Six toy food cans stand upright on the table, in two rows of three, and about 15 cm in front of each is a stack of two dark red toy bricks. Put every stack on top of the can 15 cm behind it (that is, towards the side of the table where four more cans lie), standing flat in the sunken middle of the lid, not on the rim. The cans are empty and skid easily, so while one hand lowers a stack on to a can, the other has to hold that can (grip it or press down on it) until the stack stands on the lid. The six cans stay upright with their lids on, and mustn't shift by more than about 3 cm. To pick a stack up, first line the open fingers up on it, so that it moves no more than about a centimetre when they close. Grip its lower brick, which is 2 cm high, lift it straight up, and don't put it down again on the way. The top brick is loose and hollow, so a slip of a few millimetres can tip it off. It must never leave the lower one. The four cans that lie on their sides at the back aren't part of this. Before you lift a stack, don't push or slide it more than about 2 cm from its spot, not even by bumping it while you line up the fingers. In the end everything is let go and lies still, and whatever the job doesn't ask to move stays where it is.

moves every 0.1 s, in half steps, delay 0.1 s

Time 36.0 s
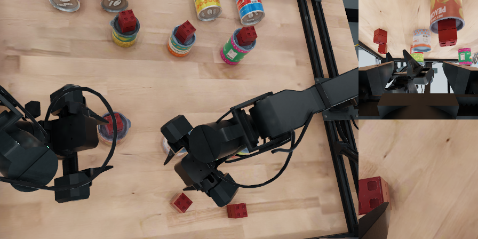C568 R544660255466589468431500573061 L506644271582556510488501599078

R541514449514478486500 L507502483501512485500
R517506477506490494500 L503502490502506493500
R506502492
hold
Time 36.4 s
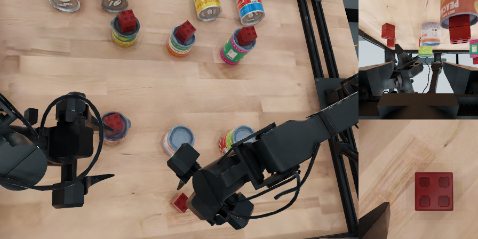C568 R550662249475592471425500566061 L507644269586551506493500600078

hold
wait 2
R497518497
R495534493
R493552487
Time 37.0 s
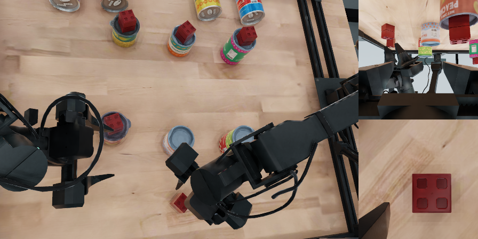C568 R549665248475592471425500566061 L507644269586551506493500600078

R493562486
R492550490502502499489
R494536494502502499489
R497516497500500500460
